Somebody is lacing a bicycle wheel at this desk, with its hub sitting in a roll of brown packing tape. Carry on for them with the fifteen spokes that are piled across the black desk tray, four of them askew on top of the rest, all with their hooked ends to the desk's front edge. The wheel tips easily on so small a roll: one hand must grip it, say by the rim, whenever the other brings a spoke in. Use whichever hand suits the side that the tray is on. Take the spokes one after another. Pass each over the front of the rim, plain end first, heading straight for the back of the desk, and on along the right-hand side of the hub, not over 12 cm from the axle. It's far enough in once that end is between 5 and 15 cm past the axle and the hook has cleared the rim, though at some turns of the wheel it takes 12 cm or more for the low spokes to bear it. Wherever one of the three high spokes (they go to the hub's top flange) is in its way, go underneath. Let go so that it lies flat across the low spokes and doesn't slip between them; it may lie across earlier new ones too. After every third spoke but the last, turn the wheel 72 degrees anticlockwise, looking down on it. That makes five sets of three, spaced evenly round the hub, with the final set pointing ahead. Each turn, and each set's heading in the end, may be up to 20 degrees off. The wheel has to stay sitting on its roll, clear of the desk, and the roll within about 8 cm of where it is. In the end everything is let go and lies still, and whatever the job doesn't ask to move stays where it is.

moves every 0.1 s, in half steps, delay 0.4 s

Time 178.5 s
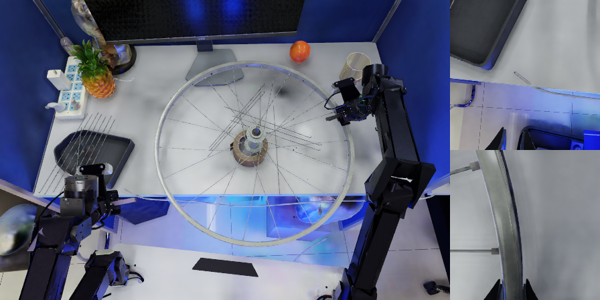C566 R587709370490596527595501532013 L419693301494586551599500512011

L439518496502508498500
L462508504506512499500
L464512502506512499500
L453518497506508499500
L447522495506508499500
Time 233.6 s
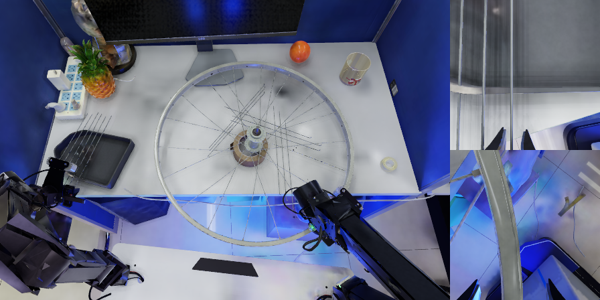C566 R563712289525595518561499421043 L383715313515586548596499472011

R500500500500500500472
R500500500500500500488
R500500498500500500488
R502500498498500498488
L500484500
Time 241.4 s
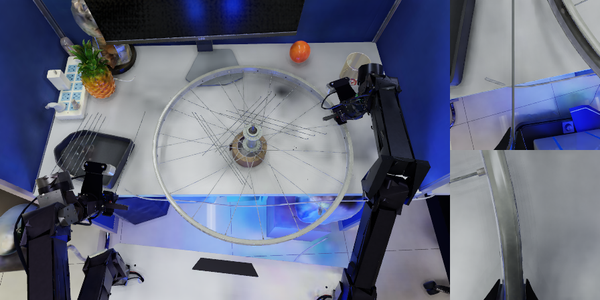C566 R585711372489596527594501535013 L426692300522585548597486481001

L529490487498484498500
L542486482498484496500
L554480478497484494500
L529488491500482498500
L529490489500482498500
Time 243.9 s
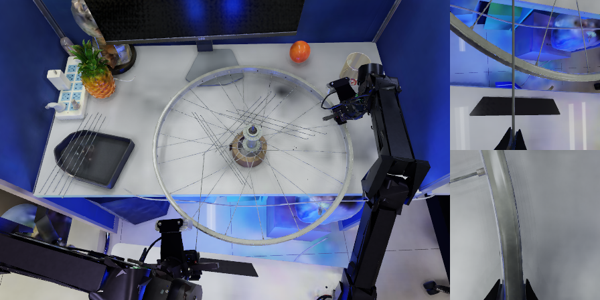C566 R585711372489596527594501535013 L483680263533584543593463500001

L547496465507494489500
L554498454507494489500
L536496476507494491500
L536496476507494489500
L542498463507494489500
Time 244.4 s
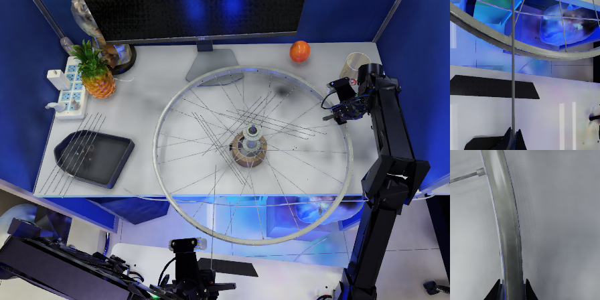C566 R585711372489596527594501535013 L492680253536583543591459502001

L551502450507496489500
L536498474507496491500
L536498474509496489500
L540500464509496489500
L547506449507496489500
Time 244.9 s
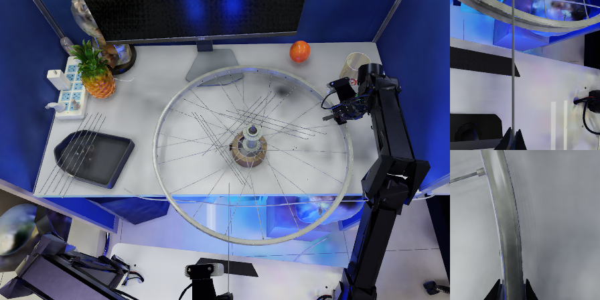C566 R585711372489596527594501535013 L502681241539581543589455503001

L533500470507496491500
L531500473509496491500
L540502464509498491500
L545508449509498489500
L529502471507498491500
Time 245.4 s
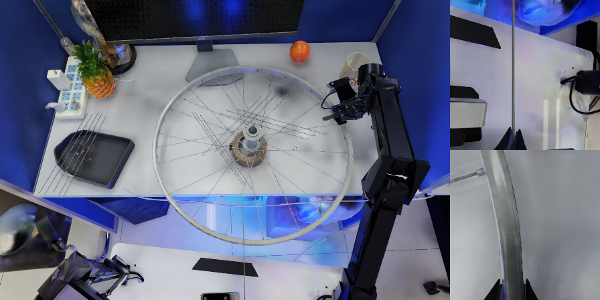C566 R585711372489596527594501535013 L510683230542580543587451504001

L529500473509496491500
L540500462509496491500
L545508451509498491500
L527502473509498493500
L530500477509498491500
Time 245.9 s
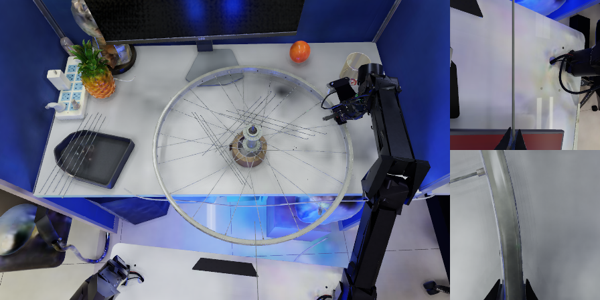C566 R585711372489596527594501535013 L519685218545578544585447506001

L543502467509498491500
L550508457509498491500
L531508507508500501500
L516502561509500509500
L515496589507500513500
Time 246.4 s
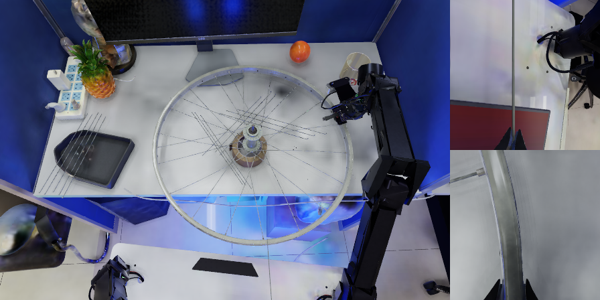C566 R585711372489596527594501535013 L527687207548576544583444506001

L511492587505502514500
L504496580504504516500
L500496578504504516500
L500496558505502510500
L500496558505504512500
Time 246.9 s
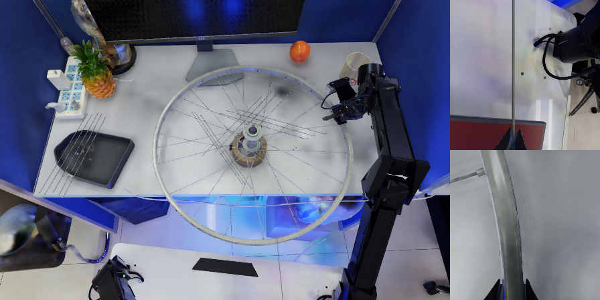C566 R585711372489596527594501535013 L532690213542578545586450506001

L499500568506504516500
L499498585506504517500
L497496565507502513500
L496498561505504514500
L495502569506504517500
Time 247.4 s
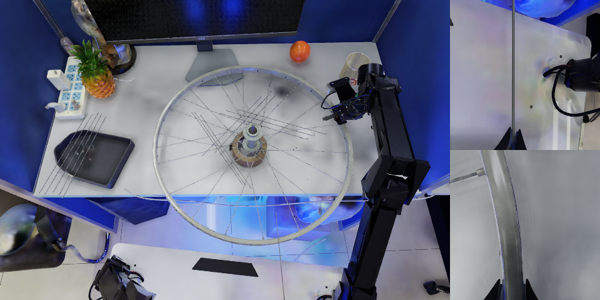C566 R585711372489596527594501535013 L532691228533584543592461505001

L497502587506504519500
L497498565508504515500
L496502559506504516500
L497506567506504519500
L495512585508504521500
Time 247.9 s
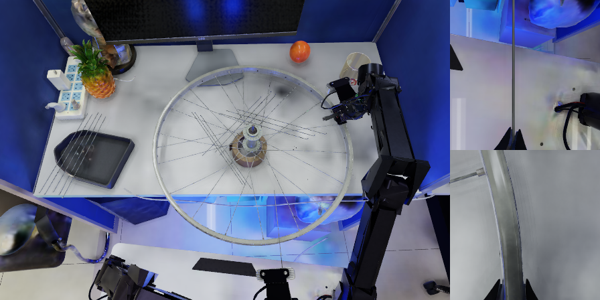C566 R585711372489596527594501535013 L532692244522588542596474505001

L495508565508504517500
L496508559508504515500
L495510567508504515500
L495512585508504517500
L495508565507504513500
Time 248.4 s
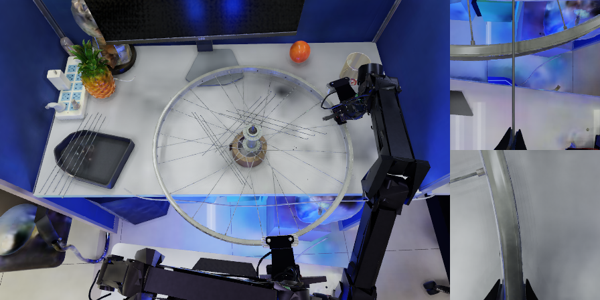C566 R585711372489596527594501535013 L532693259511590542599486504001

L496508559507504511500
L497510567509504511500
L495514585509502511500
L497508567509502507500
L500508562511504505500
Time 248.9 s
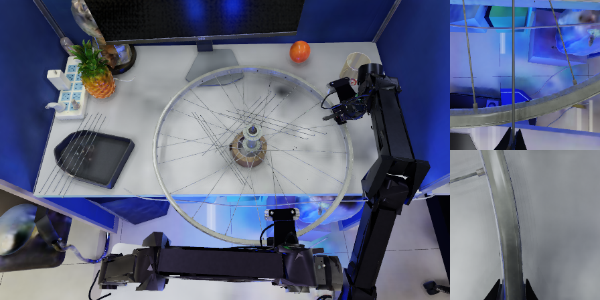C566 R585711372489596527594501535013 L532696273503590543600495502001

L501510570510504503500
L499514587511502505500
L495510569511500505500
L498510562511502505500
L501510564510502503500
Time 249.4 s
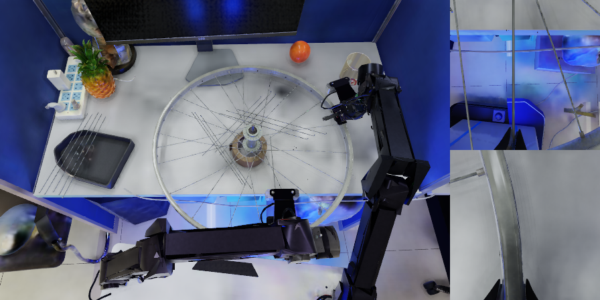C566 R585711372489596527594501535013 L531699286500590543600500501001

L497512573510502503500
L497508567510500503500
L498504542510502503500
L497508532508502503500
L497510530508502503500
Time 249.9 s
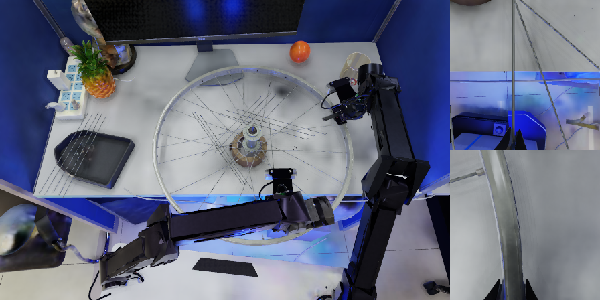C566 R585711372489596527594501535013 L531702301499590544600501501001

L495512533508500503500
L495512529509500505500
L496510524509500505500
L496508524508500503500
L496506524508500503500
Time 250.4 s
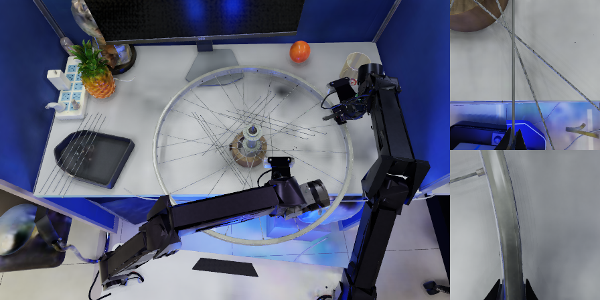C566 R585711372489596527594501535013 L531704309500589545600500501001

L495506527508500503500
L494504521508500503500
L493502515508500503500
L495502511506500503500
L495500509506500503500
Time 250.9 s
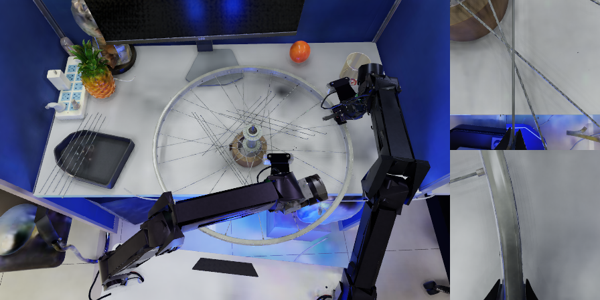C566 R585711372489596527594501535013 L532707312500589546600500500001

L495498507504500504500
L495498507504500504500
L495498507504498504500
L497498506
L498500504
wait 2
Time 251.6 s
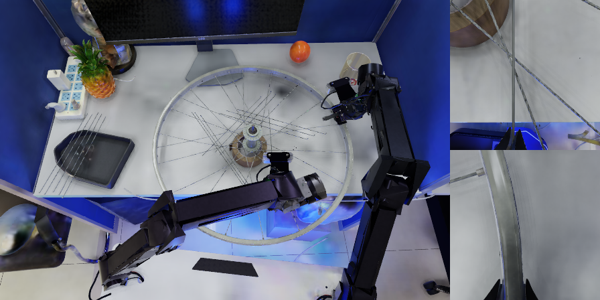C566 R585711372489596527594501535013 L531707314499588547600501500001

hold
L500500500500500500514
L500500500500500500510
L500500500500500500506
hold
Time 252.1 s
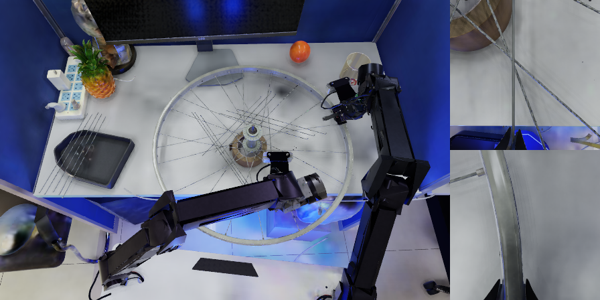C566 R585711372489596527594501535013 L531707314498587549600502500001

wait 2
L499466492
L496434484
L460424480500502500500
L423430476
L416452487500504498500
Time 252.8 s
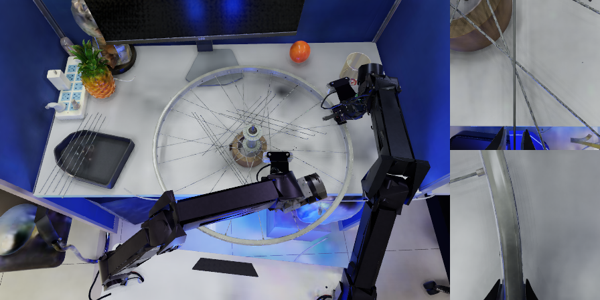C566 R585711372489596527594501535013 L531706314498587549600502501011

L421480496502506498500
L428498499500506498500
L458496498
L460494498500506496500
L443500496500506498500
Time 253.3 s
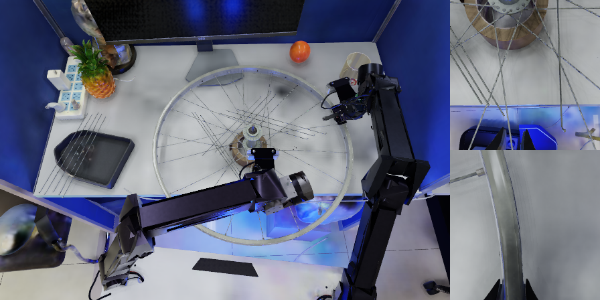C566 R585711372489596527594501535013 L517693310498587549600503500011

L431496495500506498500
L458496498500506496500
L457498496500506496500
L443500496498506498500
L429498495498506498500
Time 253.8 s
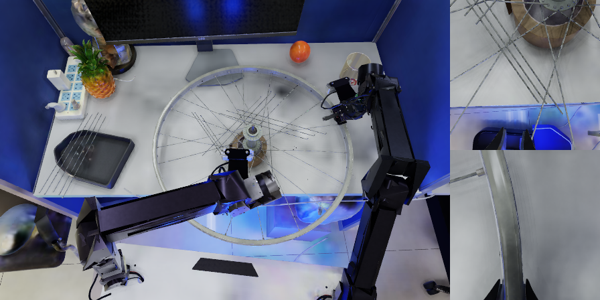C566 R585711372489596527594501535013 L502693310499587549600503497011

L457498496500506498500
L457500496500506498500
L443502496498506496500
L429498497498506498500
L457500496500508498500
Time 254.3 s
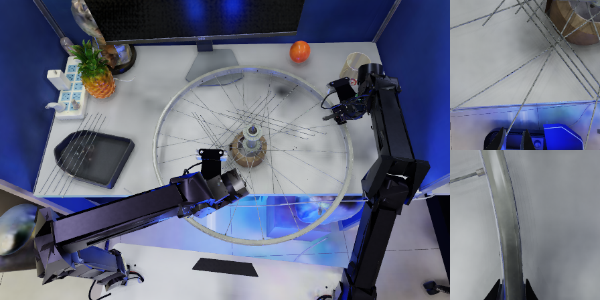C566 R585711372489596527594501535013 L487692309500587550600503495011

L457502496500508498500
L445502496498508498500
L431500495498508498500
L457502494498508498500
L457502494498508498500
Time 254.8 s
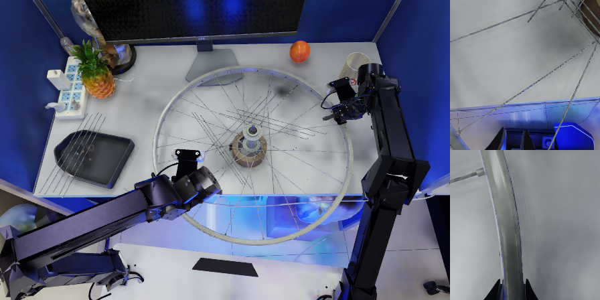C566 R585711372489596527594501535013 L473691309502587550600502492011

L443504496498508498500
L431502495500508500500
L457504494498508500500
L457506494498510500500
L445506494498510498500
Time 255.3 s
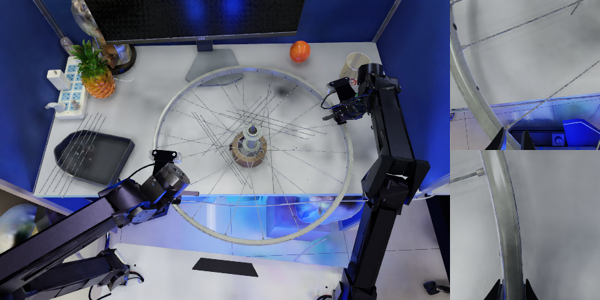C566 R585711372489596527594501535013 L459691308504587549599501490011

L433504495500510498500
L459504496498510500500
L461506496498512500500
L447506495498510498500
L435506495500512498500
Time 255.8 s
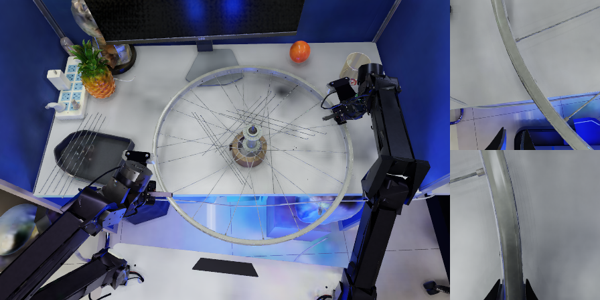C566 R585711372489596527594501535013 L443691308505587550599501489011

L463506496500514498500
L466506498500514498500
L450508499500512496500
L438508498500514498500
L466506500502516498500
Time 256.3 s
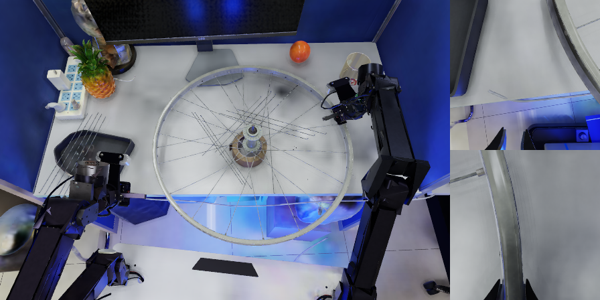C566 R585711372489596527594501535013 L428692307505587549599501487011

L466504502504516498500
L450506503504512496500
L438508502504512496500
L464502506506514497500
L465502508508514497500
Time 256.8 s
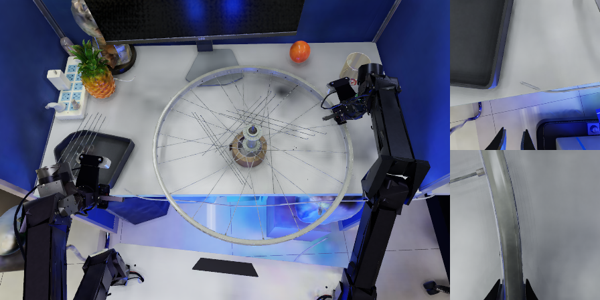C566 R585711372489596527594501535013 L415694306507588547599501484011

L448508507508512497500
L436512507508512497500
L459504510510512499500
L459508512510512499500
L451514511508510499500
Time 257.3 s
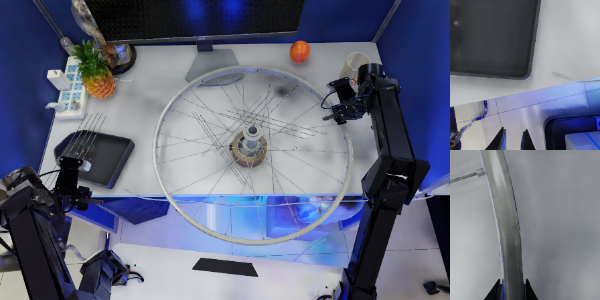C566 R585711372489596527594501535013 L401697305510588546598499481011

L445518510508510499500
L457512512510508499500
L469512513510508499500
L477512512510508499500
L479512510508506499500
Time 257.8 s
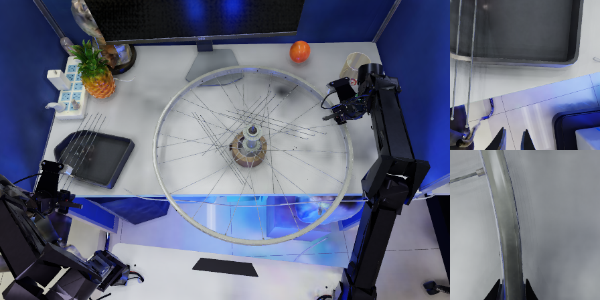C566 R585711372489596527594501535013 L387701304512588545597498478011

L483508512508504499500
L487504511510504499500
L491504511510504499500
L491504511508504499500
L491504513508504497500
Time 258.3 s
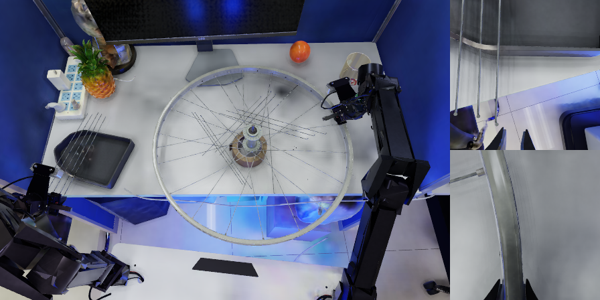C566 R585711372489596527594501535013 L379706304514588545597498475011

L491504511508504497500
L495500511508504499500
L499496512508502499500
L501494512508502499500
L503494512508502497500
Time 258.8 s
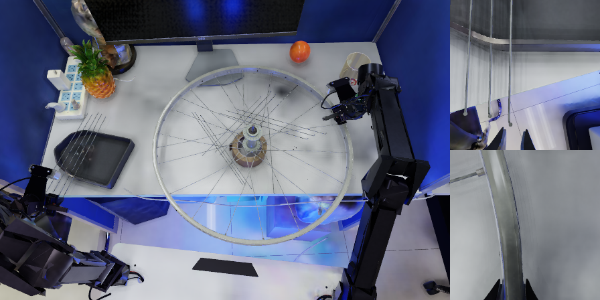C566 R585711372489596527594501535013 L376709304514588545596498474011

L503494510508502497500
L505494510508502497500
L503496508506502497500
L503498506
hold
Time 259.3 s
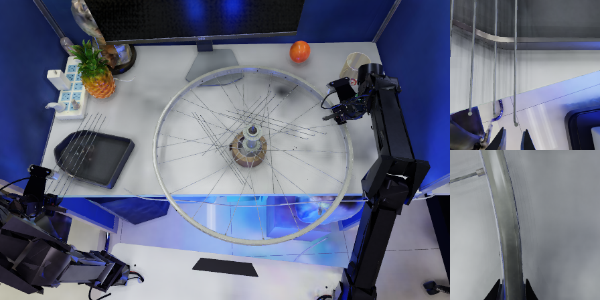C566 R585711372489596527594501535013 L376709304514588546596499473011

hold
hold
hold
L503512510
L504520520
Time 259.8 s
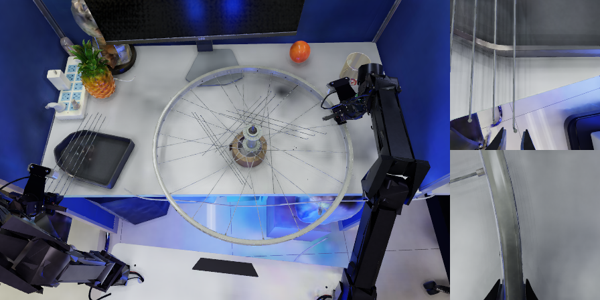C566 R585711372489596527594501535013 L376708305515586548596498473011

L506524521
L503514512
L501514508
L503514508
L503516510
L503516508
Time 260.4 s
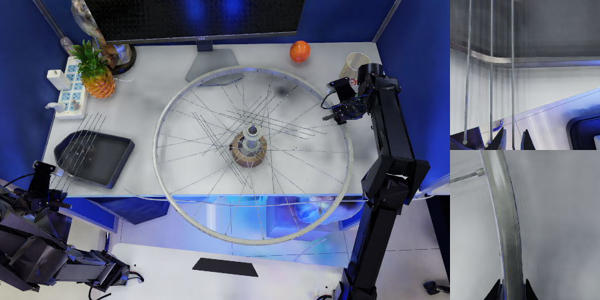C566 R585711372489596527594501535013 L377711309516586549596499471011

L501516506
L501516506
L500514504
L500510500
L498506496
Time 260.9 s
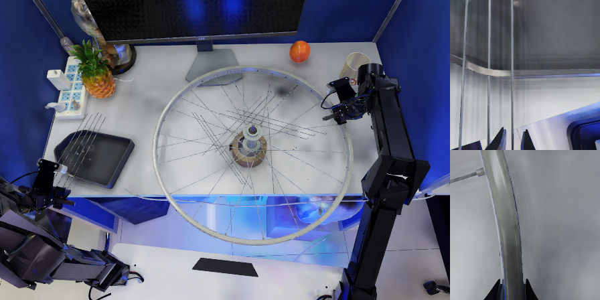C566 R585711372489596527594501535013 L378713311516586549596499471011

L500504496
L500506496
L500504496
hold
hold
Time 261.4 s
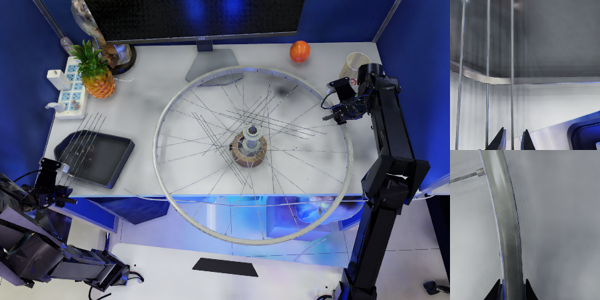C566 R585711372489596527594501535013 L378715313516586549596499471011

hold
L500500500500500500489
L500500500500500500489
hold
hold
